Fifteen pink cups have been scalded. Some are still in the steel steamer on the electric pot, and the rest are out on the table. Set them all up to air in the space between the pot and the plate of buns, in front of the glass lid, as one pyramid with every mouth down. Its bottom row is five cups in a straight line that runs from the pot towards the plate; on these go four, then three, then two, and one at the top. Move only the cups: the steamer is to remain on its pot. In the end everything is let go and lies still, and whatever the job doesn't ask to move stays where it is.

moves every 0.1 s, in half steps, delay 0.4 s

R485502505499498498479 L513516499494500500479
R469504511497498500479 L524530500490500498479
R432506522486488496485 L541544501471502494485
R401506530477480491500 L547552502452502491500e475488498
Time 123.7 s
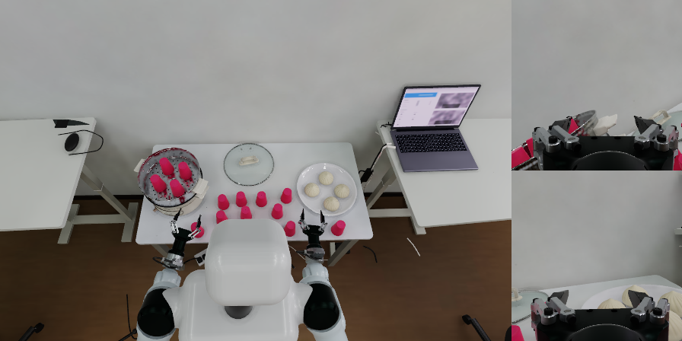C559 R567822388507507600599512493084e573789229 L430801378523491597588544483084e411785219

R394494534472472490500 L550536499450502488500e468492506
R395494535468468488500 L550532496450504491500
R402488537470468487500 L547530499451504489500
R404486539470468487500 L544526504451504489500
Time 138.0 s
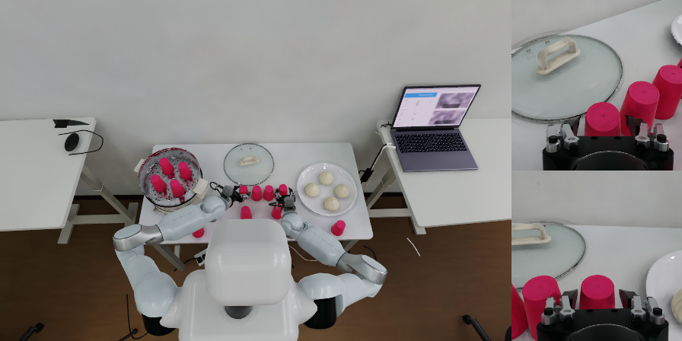C559 R536843427496553585600500505060e602781301 L486844426541567562584499446061e385767327

R500476476 L486474481
R500450442500496500500 L459446456502496499500
R499432413500494500500 L441424438504490499500
R496444382500478497500 L420438421512474495500
R491464365500466497500 L418458412518460490500
R502494368499468496500 L420490408515460490500
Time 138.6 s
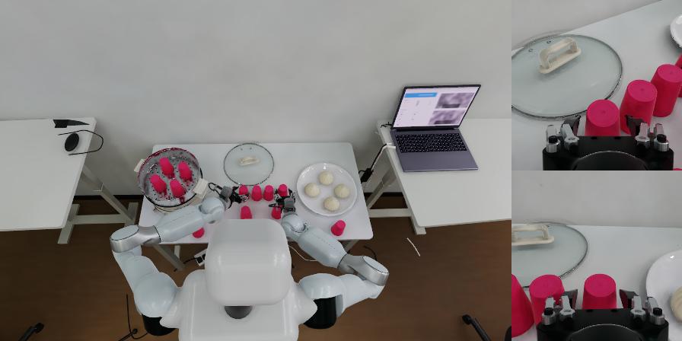C559 R535840423495553584600501506060e604778299 L484840423540567563585500447061e382766325

R504510383496472495500 L428502417512466492500
R504516417496482495500 L446508444507478496500
R505512445497490497500e516472473 L469510461503490497500e487508458
R500508473e506492482 L486502483e495506476
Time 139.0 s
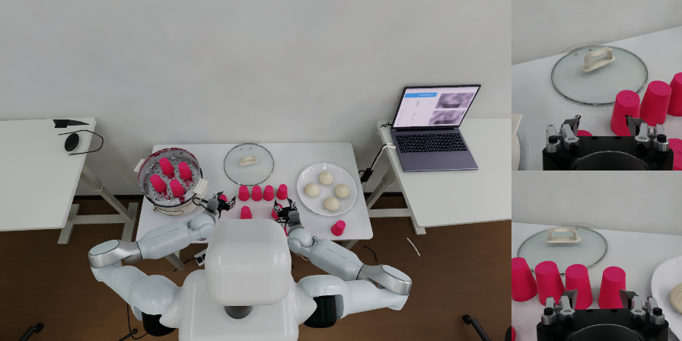C559 R532829402481552583598501522060e616766289 L466829410526558577594501467061e370763311

R504506489 L493502492
hold
hold
hold
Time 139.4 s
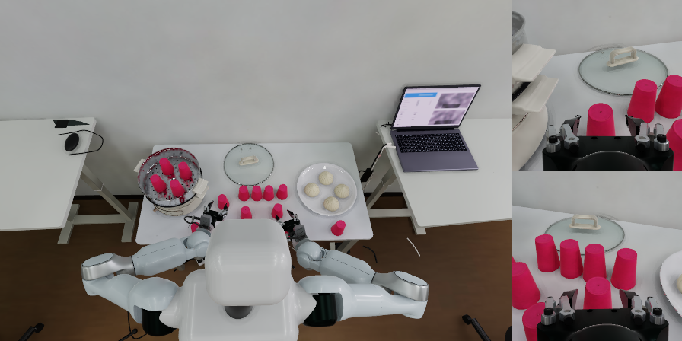C559 R531831387472553580594500533060e622756282 L456830401517553583598500481061e366765301

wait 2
R497510508 L501510507
R496520517 L503520516
R487538537 L507542536
R481552554 L511556552
R476548555 L506552556
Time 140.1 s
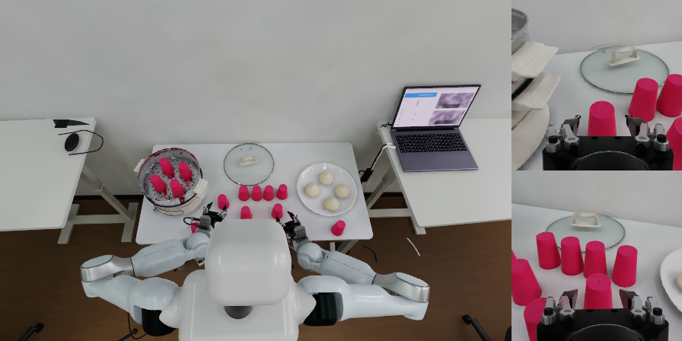C559 R532832387472554580594500533060e622756282 L455830400516553583598500481061e366766300

R475536551 L503540553
R481520535501500502495 L503524537500500500495
R486510523501500502495 L501514523500500500495
R491506511500500500477 L499506511500498500477
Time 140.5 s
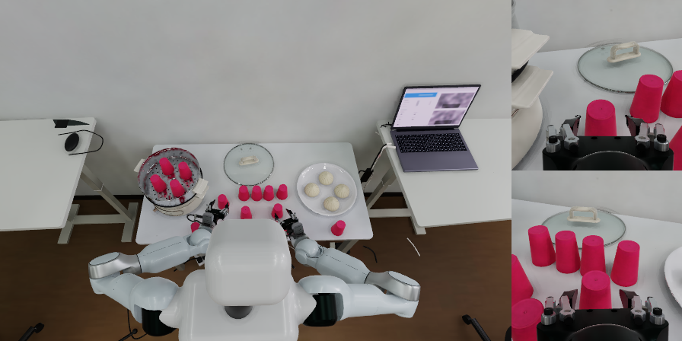C559 R530839394472554579594500533060e619763284 L457838407517553583598499481061e370769303

R494502505500500500480 L502502506500500500479e506510498
R496500501500500500486 L503500503500500500486
R497500500500500500491 L500502500500500500491
R497500500500500500491 L502502499500500500491
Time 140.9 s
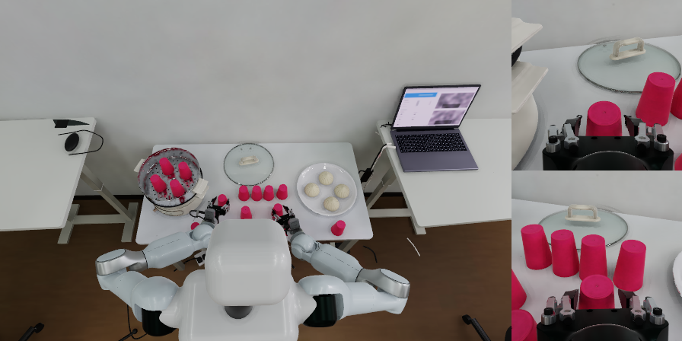C559 R528843400472553580594500533054e615769287 L458843413516553583598499481055e373772306

R497500500500500500491 L502502499500500500491
R497484500 L501484502
R498466501 L500468500
R500456503 L501458502
